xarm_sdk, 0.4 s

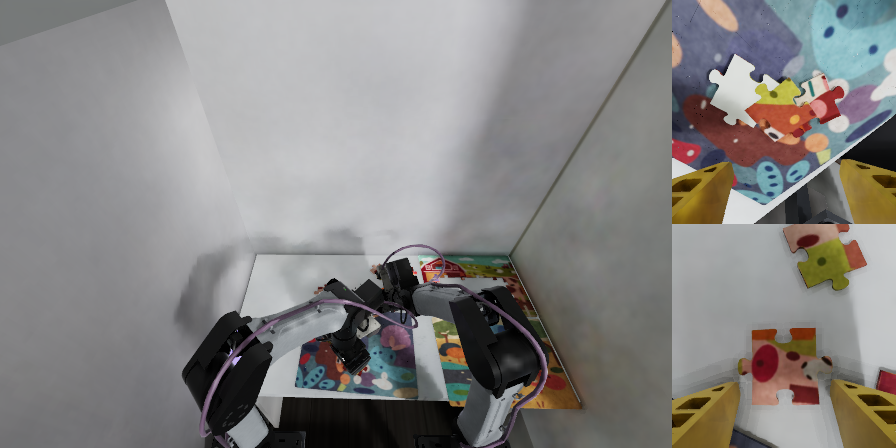R 381 -91 14, 49 21 -85, 34 -94 -4, 61. L 196 35 69, 0 0 -100, -76 -65 0, 72. Camera -97 28 821, 71 4 -71, 3 -100 -3
right.set_servo_cartesian([380.7, -91.3, 14.2, -177.6, -31.9, 18.8])
right.set_gripper_position(552)
left.set_servo_cartesian([195.6, 35.4, 69.0, -179.9, 0.1, -49.8])
left.set_gripper_position(644)

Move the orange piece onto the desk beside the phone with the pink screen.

right.set_servo_cartesian([380.7, -91.3, 14.3, -177.6, -31.8, 18.8])
left.set_servo_cartesian([208.7, 40.0, 50.7, -180.1, 0.6, -98.5])
left.set_gripper_position(646)
